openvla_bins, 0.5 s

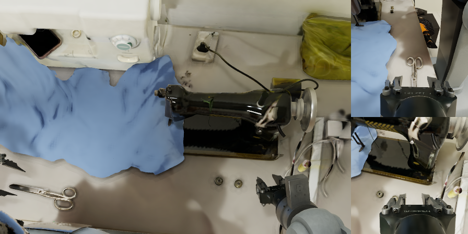R 222 149 1117, -11 -23 97, 99 -15 7, 36. L -386 160 1112, 69 39 61, -23 92 -32, 59. Camera 1190, 0 -32 -95

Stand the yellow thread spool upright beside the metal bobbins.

176 119 117 129 115 92 94 128 128 128 128 128 128 150
